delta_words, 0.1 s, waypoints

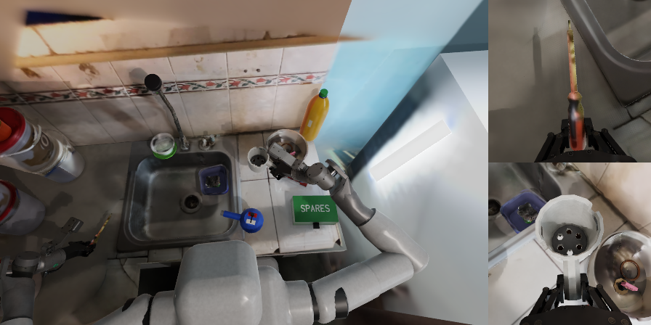R 99 894 427, -49 72 49, 55 -18 82, 20. L -625 1022 152, 15 91 39, 93 0 -36, 20. Camera 1238, -2 89 45, 100 2 0

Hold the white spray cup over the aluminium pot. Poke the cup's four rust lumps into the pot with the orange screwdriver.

R right 30 up 10 away 40 tipaway 2 tipright 1 close 20 L right 1 tipaway 0 close 20
